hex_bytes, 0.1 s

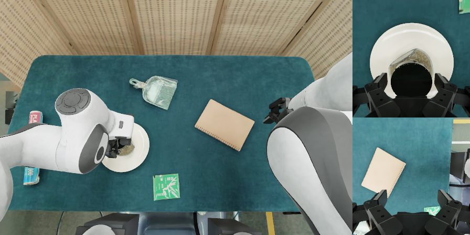R 238 453 122, 0 100 0, -4 0 -100, 85. L -210 663 173, 0 100 1, -5 1 -100, 79. Camera 762, 0 93 37, 100 0 0

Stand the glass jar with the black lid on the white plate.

8008008008008008000047FE7FB78F80A7FF7FF000
